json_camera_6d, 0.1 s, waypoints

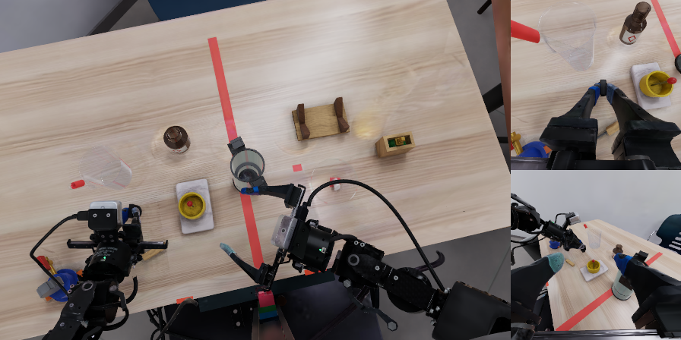R -32 75 604, -93 -31 19, 35 -91 20, 83. L -230 78 720, 0 -58 81, 100 0 0, 9. Camera 779, 1 -21 -98
{"right": {"position": [-0.032, 0.075, 0.604], "rotation": [-0.113, -0.255, -0.960, 0.352, -0.914, 0.201], "gripper": 0.083}, "left": {"position": [-0.230, 0.078, 0.720], "rotation": [0.005, -0.812, -0.584, 1.000, 0.005, 0.002], "gripper": 0.009}}

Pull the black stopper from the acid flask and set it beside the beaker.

{"right": {"position": [-0.032, 0.075, 0.603], "rotation": [-0.118, -0.250, -0.961, 0.362, -0.912, 0.193], "gripper": 0.083}, "left": {"position": [-0.233, 0.082, 0.729], "rotation": [0.002, -0.814, -0.581, 1.000, 0.000, 0.004], "gripper": 0.000}}
